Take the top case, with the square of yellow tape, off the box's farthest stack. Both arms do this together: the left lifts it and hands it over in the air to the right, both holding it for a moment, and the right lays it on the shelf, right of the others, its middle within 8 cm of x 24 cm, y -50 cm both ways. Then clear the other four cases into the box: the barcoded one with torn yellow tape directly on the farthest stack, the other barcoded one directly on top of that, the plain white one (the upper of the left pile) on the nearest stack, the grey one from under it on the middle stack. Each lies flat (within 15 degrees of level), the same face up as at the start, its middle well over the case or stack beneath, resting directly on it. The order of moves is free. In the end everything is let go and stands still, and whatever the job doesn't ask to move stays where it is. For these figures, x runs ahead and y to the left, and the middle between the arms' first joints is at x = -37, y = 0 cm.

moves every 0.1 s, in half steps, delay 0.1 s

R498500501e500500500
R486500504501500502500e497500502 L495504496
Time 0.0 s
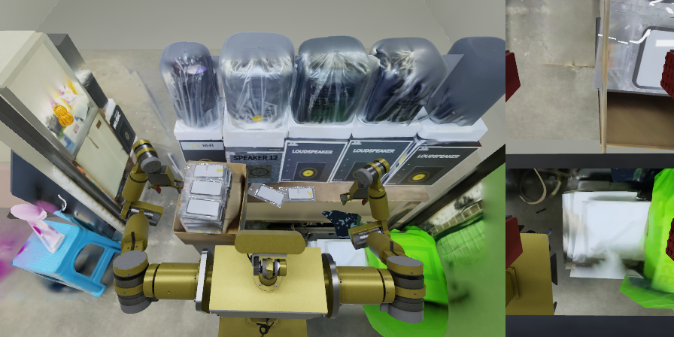C558 R615799383500600502600500501085e626770337 L399772385499600502600501500085e371745351

R478498510502504503500e493498504 L495504496
R471498514501506504500e491496508 L498502497
R462496518502508506500e488494510 L498502497
R454494521503512508500e486492511 L498502497
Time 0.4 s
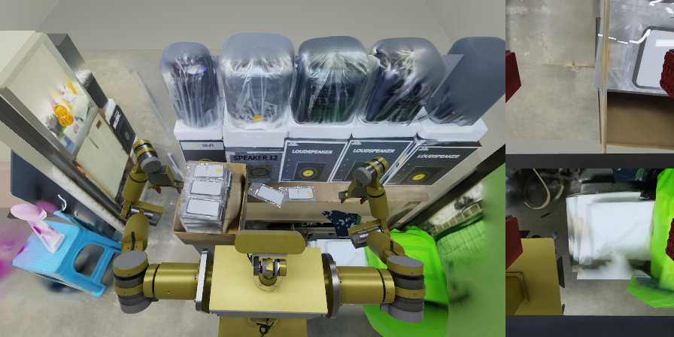C558 R612798385499600503600501494085e626769338 L399772385499600502600501500085e371745351

R446492523503514508500e485490514
R441490527503516508500e485486517
R435488525501518509500e481486519
R428486525501520509500e480484520
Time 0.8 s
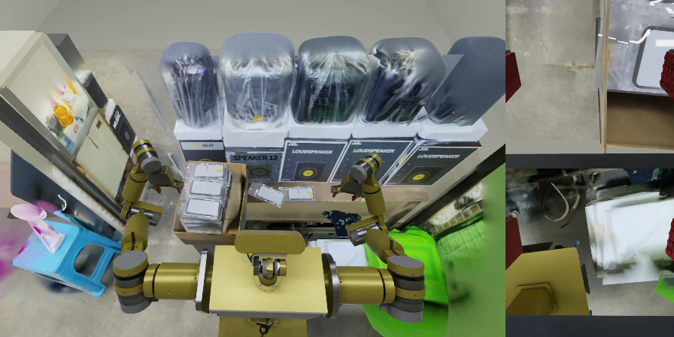C558 R601796390494600506598507480085e623766341 L399772385499600502600501500085e371745351

R422484527502522511500e480482520
R418482525500524512500e478480521
R416480521499524513500e476478522
R412478519499524513500e476476522
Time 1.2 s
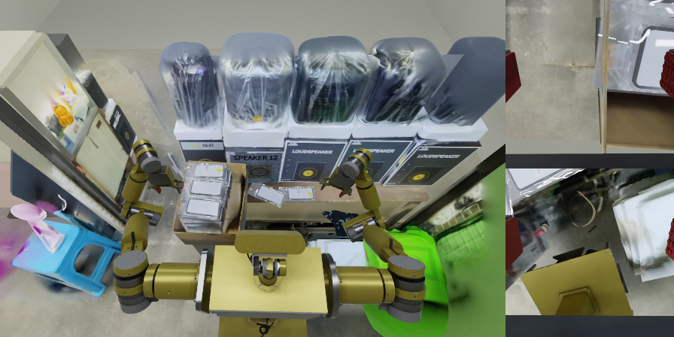C558 R586792396488599508591514461085e619762346 L399772385499600502600501500085e371745351

R410478516496526512500e474474522
R408476512494528513500e474472522
R407474511494530513500e474472522
R408474505493530512500e473472520
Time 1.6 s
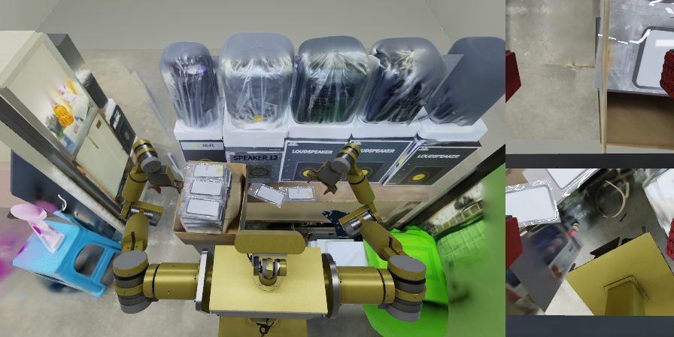C558 R568787400481598509577521440085e614756351 L399772385499600502600501500085e371745351

R407476501492528513500e473470520
R408476498490528511500e473470517
R413474495490530511500e473468517
R414474492490530511500e474470515
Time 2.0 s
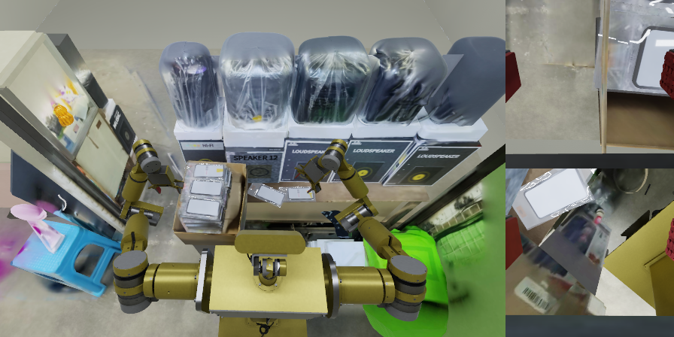C558 R550782401475596508558522421085e609749355 L399772385499600502600501500085e371745351

R417478490489528509500e474470515
R421478485488528508500e474468515
R424478483488528508500e474470512
R430480484488526508500e476472511
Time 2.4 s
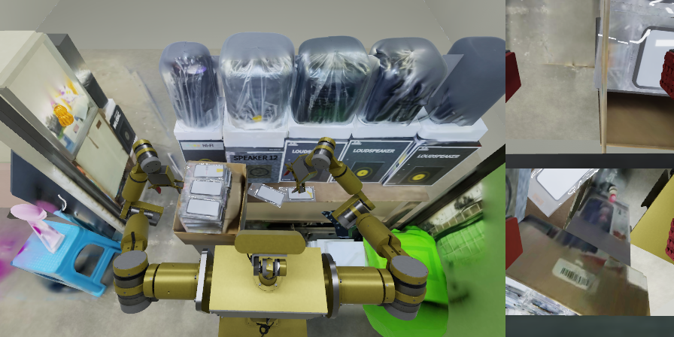C558 R534777399470595507535517408085e605743358 L399772385499600502600501500085e371745351

R436484482487524506500e478472510
R440484482487524506500e477474508
R443486482489522505500e478476507
R449488481491520504500e480478506
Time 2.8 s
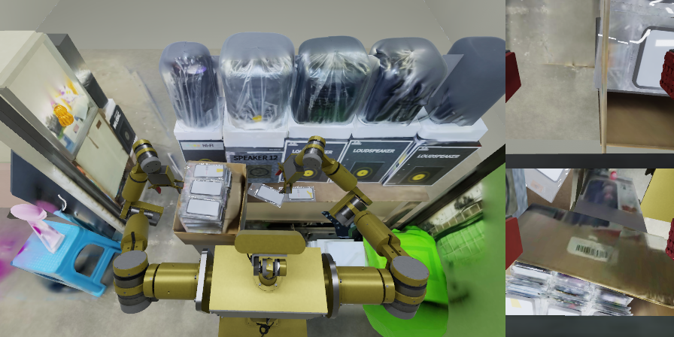C558 R522774397467594504514509401085e600737360 L399772385499600502600501500085e371745351

R455488482491518504500e483480504
R461490485492514503500e485482503
R467492486494512502500e487486502
R472494487495510503500e489490502
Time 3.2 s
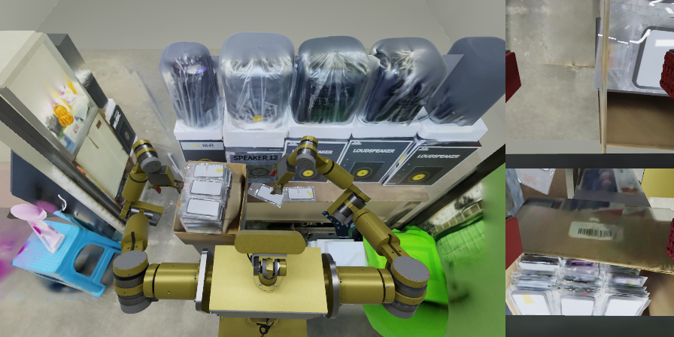C558 R514772394466594503499503400085e597733361 L399772385499600502600501500085e371745351

R479496490497506502500e493494500
R485498491e493496500
R490500492e496498501
R494500494
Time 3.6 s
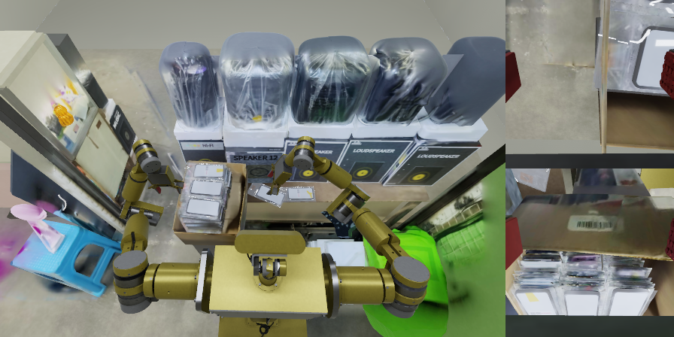C558 R511771393465594503493501400085e596731361 L399772385499600502600501500085e371745351

R494500494
R494500494
R494500494
R495500496
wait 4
L503500505499496498500e503500501
L515502516499484496500e510500505
L529506534499466491500e518500510
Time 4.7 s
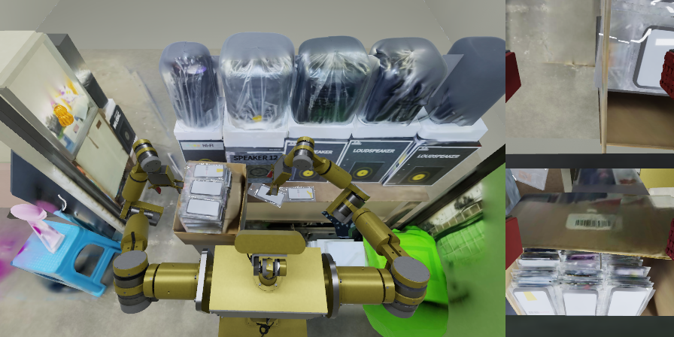C558 R511771393465594503494501400085e596731361 L399773385500600501600500503085e371745351

L543508548498452487500e528498513
L551510560497442485500e534496516
L555512569495434484500e541494519
L558516574490428485500e547492522
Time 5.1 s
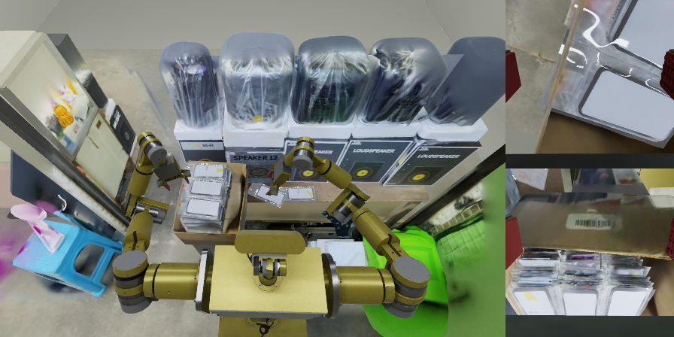C558 R511771393465594503494501400085e596731361 L408775396509600501591491541085e377744354

L557522577489424486500e552492521
L554526575488424489500e553492518
L550528570487428492500e551490517
L546530563487432494500e550488515
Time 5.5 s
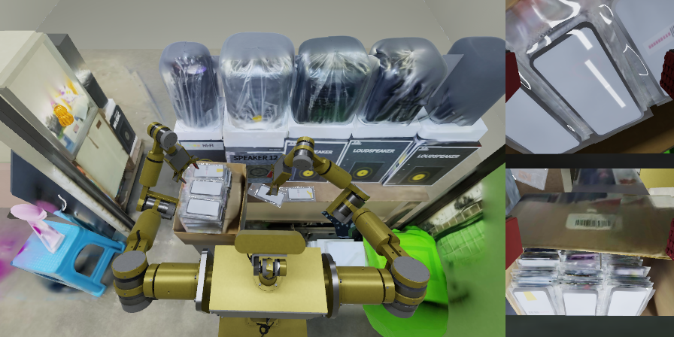C558 R511771393465594503494501400085e596731361 L420780413518598501552490585085e387742358

L540534555488438496500e546488513
L534532542489448498500e542490509
L527528530490456499500e536490508
L520520523493468500500e526490507
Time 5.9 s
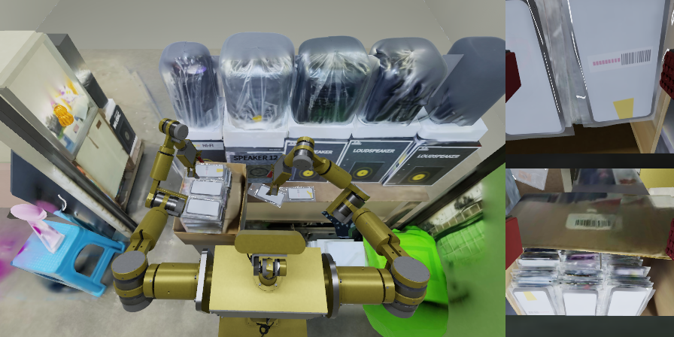C558 R511771393465594503494501400085e596731361 L427787423520598501510497599085e396740360

L511512514496484501500e515492505
L505504504e507496503
hold
hold
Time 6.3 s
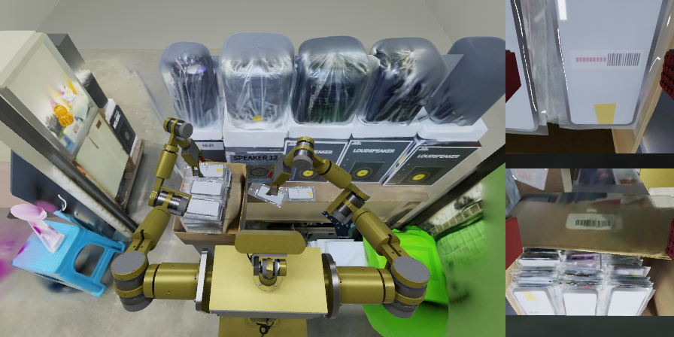C558 R511771393465594503494501400085e596731361 L429789426520598500500500600085e400739361

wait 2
L516512485493498500500e510500501
L544528454478498500500e530500502
L552530447477500498500e535498503
L529514474489500498500e519500500
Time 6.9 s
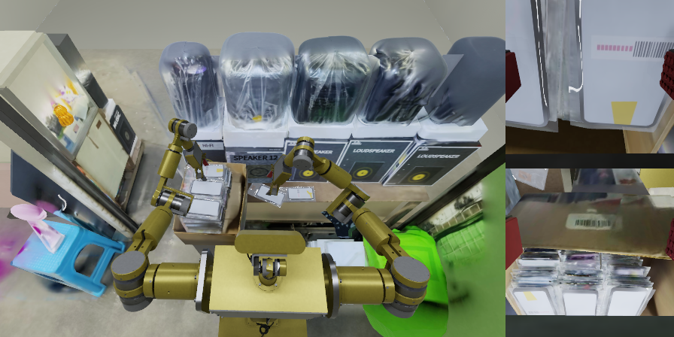C558 R511771393465594503494501400085e596731361 L435792420521598492498509600085e403739361

L506504494
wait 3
L500502500
L500504500
L500504500
L500504500
L500506500
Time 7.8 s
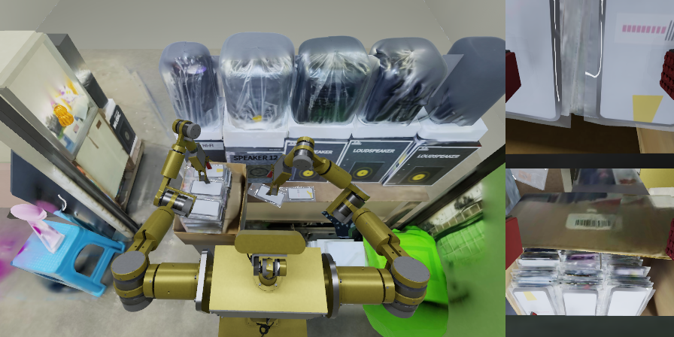C558 R511771393465594503494501400085e596731361 L437794418521597489498512599085e405739361

L500506500
L500506500
hold
L500502500
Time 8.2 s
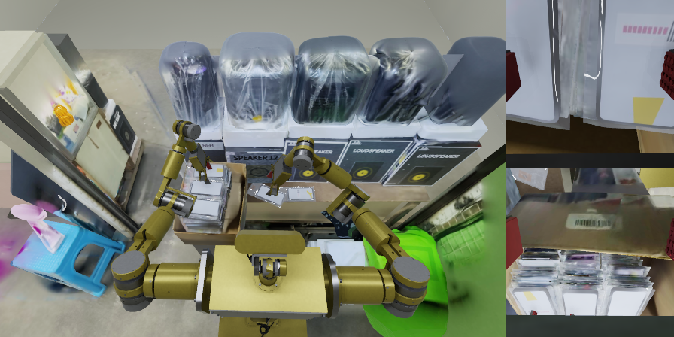C558 R511771393465594503494501400085e596731361 L438795418522597489498512599085e405740361

L500504500
L500506500e488498500
L500506500e488498500
L497506499
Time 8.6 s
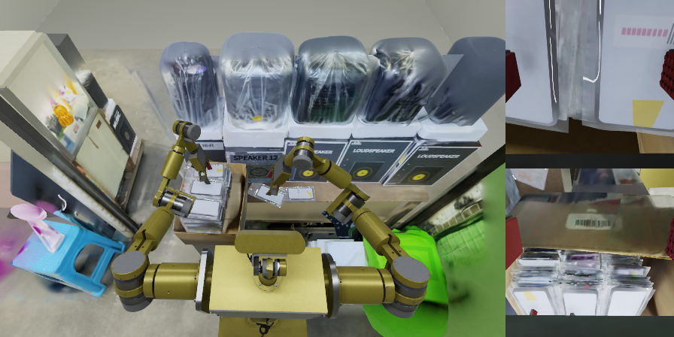C558 R511771393465594503494501400085e596731361 L437795418521597489498512599085e404740361

L500506500
hold
L500504500
hold
